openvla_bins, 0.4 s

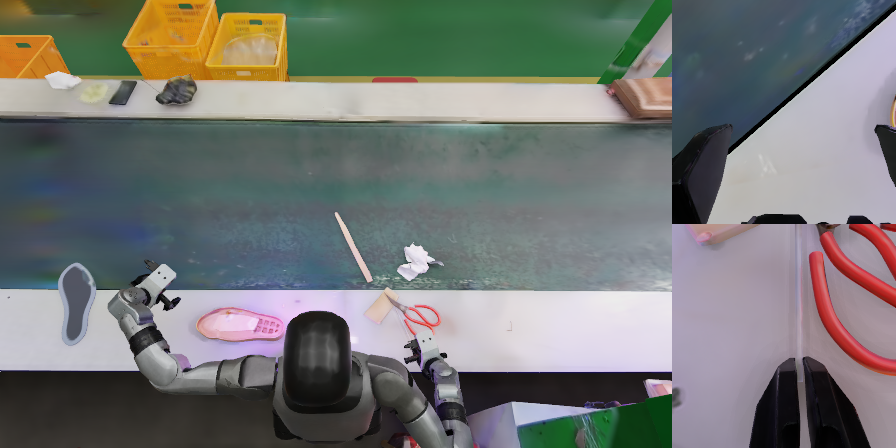R 226 352 1020, -25 -15 96, 94 -26 21, 4. L -462 176 956, 9 -1 100, 73 69 -6, 81. Camera 1052, 1 -56 -83

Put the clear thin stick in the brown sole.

110 105 98 128 124 123 0 128 128 128 128 128 128 255
